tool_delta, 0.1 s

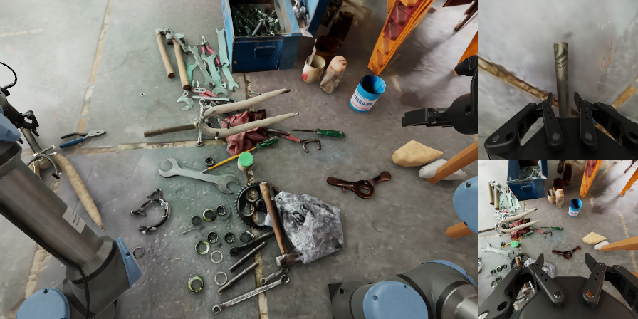R 433 492 368, -2 88 48, 100 1 1, 87. L -741 878 552, 1 100 -2, 80 0 59, 50. Camera 880, 3 88 47, 100 -4 0

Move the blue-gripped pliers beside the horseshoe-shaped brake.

L500501485500500500499
